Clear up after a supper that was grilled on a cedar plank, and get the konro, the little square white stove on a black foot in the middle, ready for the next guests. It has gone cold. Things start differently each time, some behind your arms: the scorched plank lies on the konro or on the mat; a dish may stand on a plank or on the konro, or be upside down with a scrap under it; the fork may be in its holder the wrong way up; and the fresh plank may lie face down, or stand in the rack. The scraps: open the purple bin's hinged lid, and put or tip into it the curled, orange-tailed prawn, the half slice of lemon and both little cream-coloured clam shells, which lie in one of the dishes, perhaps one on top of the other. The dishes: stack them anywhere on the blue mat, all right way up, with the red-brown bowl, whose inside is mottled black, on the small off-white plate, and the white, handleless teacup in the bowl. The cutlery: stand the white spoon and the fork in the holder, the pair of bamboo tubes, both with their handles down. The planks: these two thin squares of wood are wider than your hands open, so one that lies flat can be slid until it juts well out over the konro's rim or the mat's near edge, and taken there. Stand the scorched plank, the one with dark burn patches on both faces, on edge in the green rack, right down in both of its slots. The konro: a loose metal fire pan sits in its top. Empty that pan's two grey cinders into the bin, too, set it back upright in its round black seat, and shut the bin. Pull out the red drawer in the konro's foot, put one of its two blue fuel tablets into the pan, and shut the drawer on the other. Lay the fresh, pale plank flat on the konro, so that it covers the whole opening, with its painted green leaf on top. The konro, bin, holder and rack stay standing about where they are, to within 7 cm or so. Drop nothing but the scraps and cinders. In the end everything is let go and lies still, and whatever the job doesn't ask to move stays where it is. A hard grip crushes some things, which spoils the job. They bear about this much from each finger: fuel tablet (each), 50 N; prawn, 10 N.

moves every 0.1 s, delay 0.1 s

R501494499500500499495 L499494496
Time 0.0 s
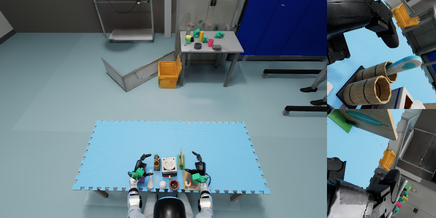C551 R536759352419513557540441571105e549743282 L472767349592531523513531406104e452741285

R501489498499500499495 L497488492
R504486496495500492484 L494482484504497506484
R506486495491499485485 L492480478508494511484
R508493490486498475476 L487486467511491519476
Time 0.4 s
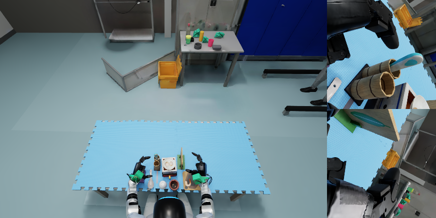C551 R537758349420525554533443575092e553745274 L470766342589536526514533407094e451746272

R508499487483498469482 L485489462513489523482
R509506485480498465477 L482494461514488526477
R511510484480499465484 L480496463515488527485
R514514483480499466479 L476500466516487529479
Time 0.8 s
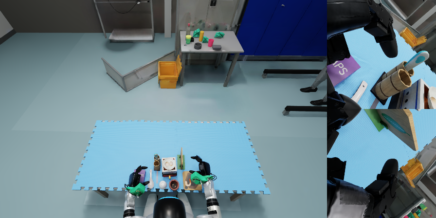C551 R539760344436566539507454589066e560744266 L464766328571555543515549414068e449748253

R515517482480500466485 L476503467516486530485
R516519482480500466479 L475507471515485531477
R516521483481500465485 L475510475515485532483
R516521485483500467490 L475513483514486531487
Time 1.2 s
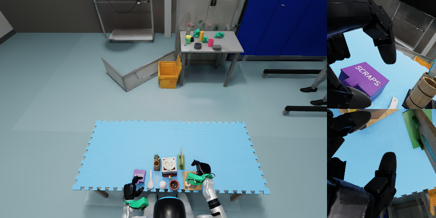C551 R543767337469594516489480597042e564741266 L456768317539565565507568427042e451746241

R515522485484500470500 L476516489512487529494
R514521489489501478500 L480519495507489522500
R512519492493501484500 L484519500504492515500
R511519496497502491500 L489517505501495508500
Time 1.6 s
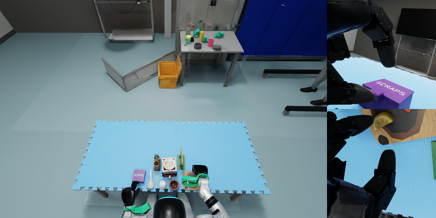C551 R546776331496600499483501599039e565739269 L450773317513563577495578437037e453746241

R509518499500502496500 L492518507499497504500
R507510502502502498500 L494514503498498502500
R506503502 L496510498
R505499502 L496506495
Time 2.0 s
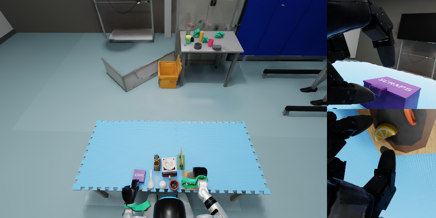C551 R547781330499600497484503599039e564740269 L449776320510563577493578437037e453747245

R505498502 L497504496
R505498503 L497503496
R505498502 L497502496
R505498502 L498501497
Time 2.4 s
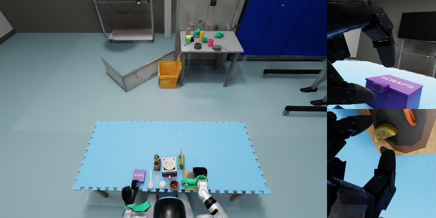C551 R547781331500600498484502599039e564740269 L449777319510564577493577437037e453747244

R504498502
R502498502
hold
hold
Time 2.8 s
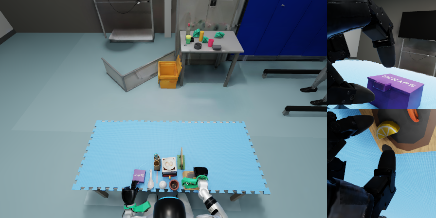C551 R548780331500600499485501599039e564740269 L448777319509564576493577437037e453747245

hold
L500505506
L500510512
L500513514499500500491
L502514512498500500491
L502499508492500501488
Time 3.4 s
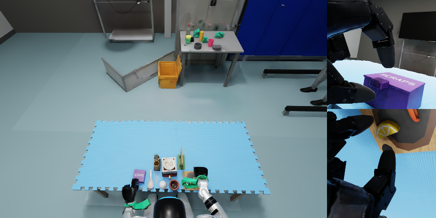C551 R548780331500600499485501599039e564740269 L448779323509563577494577437033e452748248

L502485505487500501492
L502469508485500501495
L501463513485499501500
L502463517484499501500
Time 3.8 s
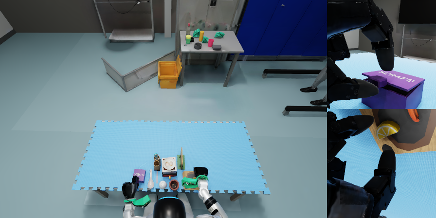C551 R548780331500600499485501599039e564740269 L448774325507578562491563423023e453748248

L502465519483499501500
L502469523483499501500
L503474526483499501500
L503481529482500501500
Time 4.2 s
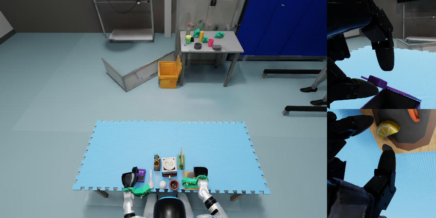C551 R548780331500600499485501599039e564740269 L449763333505589545491545411023e452749255

L504487530481500502500
L503496530480500502500
L503502530480499502500
L502506526483499502500
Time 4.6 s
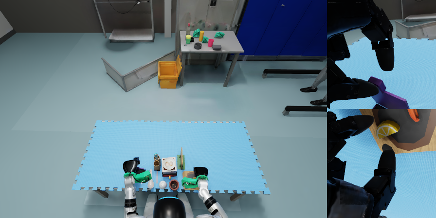C551 R548780331500600499485501599039e564740269 L450758345504597524490525404023e450747271

L502508521485499502500
L501507515489500502500
L501504513493500502500
L501501508497500501518
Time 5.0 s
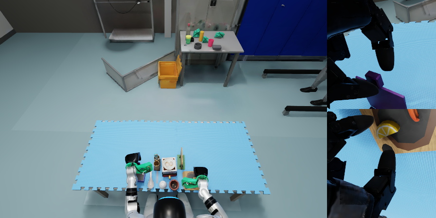C551 R548780331500600499485501599039e564740269 L451762350502600509490510401023e450743281

L501498506499500501518
L501495504501500501513
L502494505501501501509
L502493505502501501507
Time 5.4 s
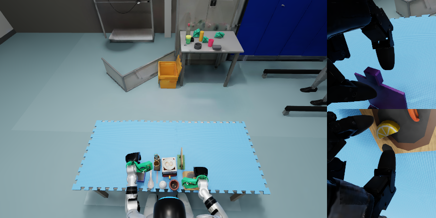C551 R548780331500600499485501599039e564740269 L451763351502600507491507401030e450742282

L502494505502501501506
L501496503501500501506
L500497502501500501506
L500498501500500500506
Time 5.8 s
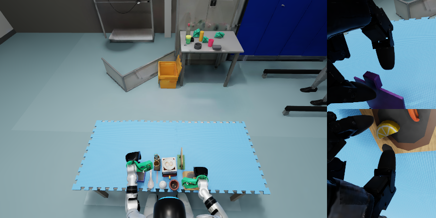C551 R548780331500600499485501599039e564740269 L451761352501600508490508401032e450742283

L500499501500500500505
L500499500500500500505
L500500500500500500505
L500500500500500500505
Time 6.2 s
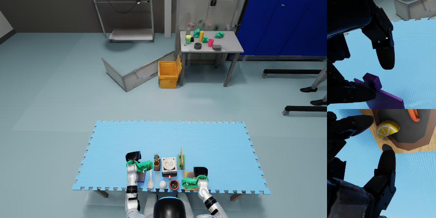C551 R548780331500600499485501599039e564740269 L451761352501600508490508401032e450742283

R500507499 L500500500500500500505
R500513498 L500500500500500500505
R499517498 L500500500500500500505
R498519497 L500500500500500500505
R498518496499500500487 L500500500500500500505
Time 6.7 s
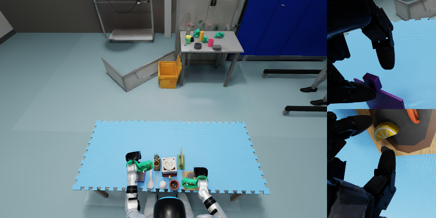C551 R549784332501600500485500599039e563741269 L451761352501600508490508401032e450742283

R498515496499500500487 L500500500500500500505
R498510496499500501467 L500500500500500500505
R498506496499500501473 L500500500500500500505
R497504497499500501486 L500500500500500500505
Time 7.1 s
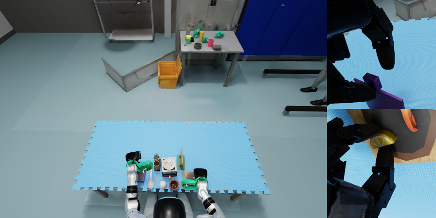C551 R549787331502600500486500599018e562742269 L451761352501600508490508401032e450742283

R497504496498500501487 L500500500500500500505
R497504496498500501487 L500500500500500500505
R497504496 L500500500500500500505
R497504497 L500500500500500500505
R498503497 L500500500500500500505
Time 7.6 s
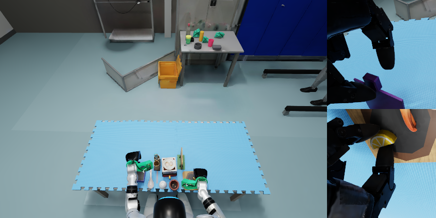C551 R549787331502600500486500599018e562742268 L451761352501600508490508401032e450742283

R499503497 L500500500500500500505
R498502497 L500500500500500500505
R499502498 L500500500500500500505
R499502498 L500500500500500500505
R499502498 L500500500500500500505
L500500500500500500505
L500500500500500500505
R499491498 L500490499500500500505
R497482498 L500480498500500500505
R484466494501499500490 L498472491501501499505
R474451495505499499490 L495469484502502499505
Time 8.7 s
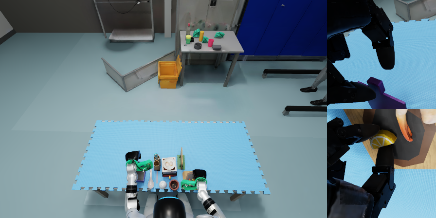C551 R545784328499600494485506599018e562742269 L451756351500600507489507401032e448742282

R461445498506499498490 L488476470502505495505
R454446501506499498490 L482485459502508492505
R450450511506499498490 L480492470500510489505
R450455516506499498490 L482492487498511487505
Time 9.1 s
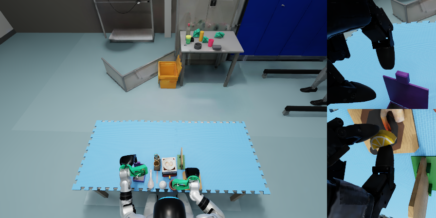C551 R528767327500600495480505598018e557741276 L444750339507599508483509402032e443741277

R452461527505499498490 L485495498496508487505
R455466534504500497490 L488498501495504489505
R463477539504501497490 L493498501497501493505
R469486540504501498490 L496500500498500496505
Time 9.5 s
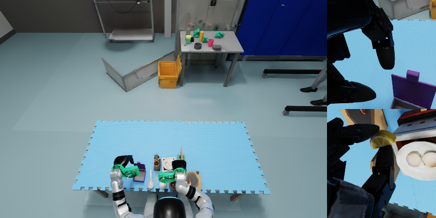C551 R509756336501600497477504597018e543739290 L440749339519598502477506403032e439738277

R482498532503502499490 L498500499499500497505
R491505522503502499490 L498499499500500498505
R499502514504502500490 L498499499500500499505
R500495510505501500490 L498499499501499499505
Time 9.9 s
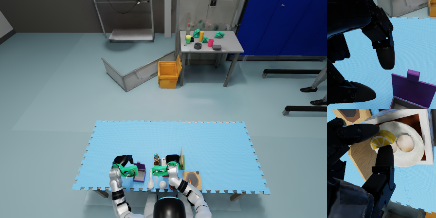C551 R504759343503600495478505597018e535736294 L440749339520598501477506403032e438738278

R500491508505501500490 L499500499500499499505
R500491507505501500490 L499500500500500499505
R500491507505500500490 L500500500500500499505
R499490507505500501490 L500500500500500500505
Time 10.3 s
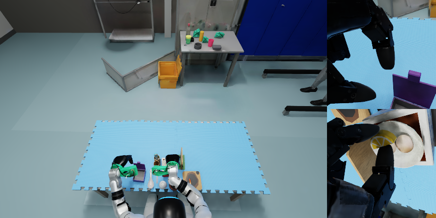C551 R504759343503600495478505597018e534736294 L440749339521598501477506403032e438738278

R499491507505500501490 L500500500500500500505
R500493505503500500490 L500500500500500500505
R500496502 L500500500500500500505
R500498501 L500500500500500500505
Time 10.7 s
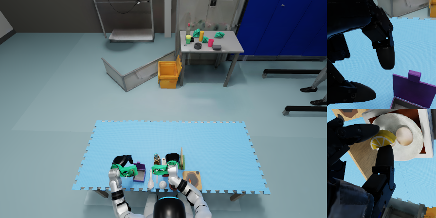C551 R504757345502600499478502598018e534736294 L440749339521598501477506403032e438738278

L500500500500500500505
L500500500500500500505
L500500500500500500505
R500501500503499498490 L500500500500500500505
R499502499506499496490 L500500500500500500505
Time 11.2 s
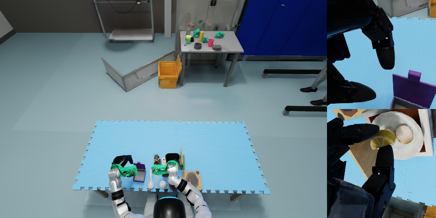C551 R504757345503600500478501598018e534736294 L440749339521598501477506403032e438738278

R498505499507498496490 L500500500500500500505
R498509499505499497490 L500500500500500500505
R498510499503499499490 L500500500500500500505
R499510499 L500500500500500500505
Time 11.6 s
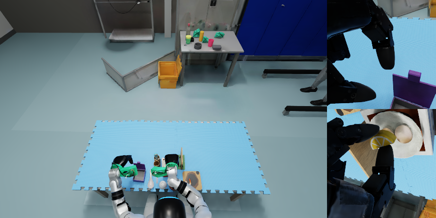C551 R503758345506600507476495597018e534737293 L440749339521598501477506403032e438738278

R500507499 L500500500500500500505
R499505498 L500500500500500500505
R499504497 L500500500500500500505
R498504497 L500500500500500500505
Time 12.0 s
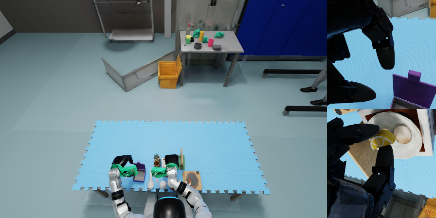C551 R504759345507599508476494597018e534738292 L440749339521598501477506403032e438738278

R498504497 L500500500500500500505
R499504497 L500500500500500500505
R499503498 L500500500500500500505
R499502499 L500500500500500500505
L500500500500500500505
L500500500500500500505
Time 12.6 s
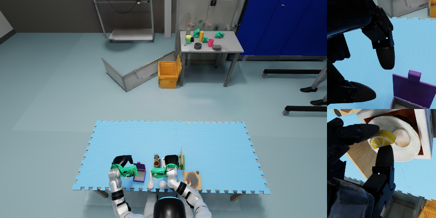C551 R503760345507600508476494597018e534738292 L440749339521598501477506403032e438738278

L500500500500500500505
R500500500499500500521 L500500500500500500505
R500500500499500500521 L500500500500500500505
R500500500500500500516 L500500500500500500505
R500499500500500500510 L500500500500500500505
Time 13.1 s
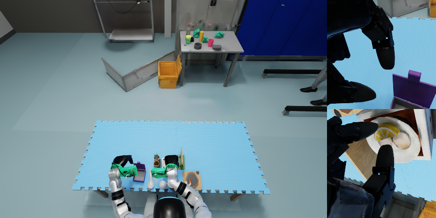C551 R503760345507600507476495597024e534738292 L440749339521598501477506403032e438738278

R500499500500500500508 L500500500500500500505
R500499500500500500506 L500500500500500500505
R500499501501500500506 L500500500500500500505
R500499501501500500505 L500500500500500500505
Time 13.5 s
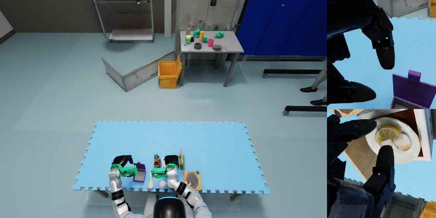C551 R503760345507600506476495597027e534737293 L440749339521598501477506403032e438738278

R500490500501500500505 L503492500500500499506
R499482499500500500505 L506484500500500497506
R501474498500500500505 L517482496502503501509
R502471497500501500505 L526485491504506505508
R513478497495503502505 L534494488507511515509
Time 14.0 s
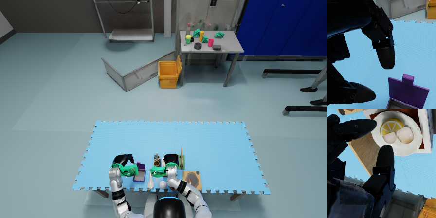C551 R503753344506600506476496597027e536735295 L445743338521598503474509404034e439738278

R522487497489504504505 L536502488508513523508
R534497494483505508505 L537507493510514528509
R539504489479505511505 L537508499511514530508
R537503486481504511505 L537511507511514530509
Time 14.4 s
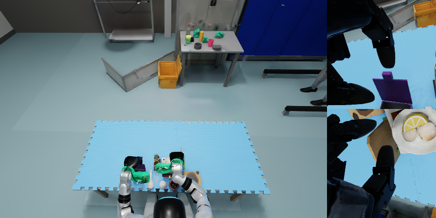C551 R514751342500599489482511598027e542733296 L458744335493599513456509411038e443741277

R533499484484502509505 L537512513511513529508
R524496487490501507505 L533511518509510523508
R518496491493500505505 L528511520506507518507
R509497495496500503500 L527514526503504511506
